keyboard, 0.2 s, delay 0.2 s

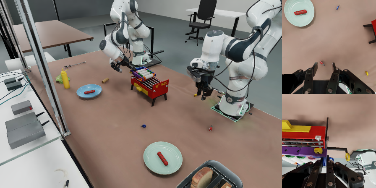R -54 622 1312, 57 71 41, -60 2 80, 9. L 341 565 841, 0 100 0, -25 0 97, 45. Camera 806, 0 55 84, 100 0 0

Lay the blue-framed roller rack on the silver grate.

R> f1 x8 L> x1
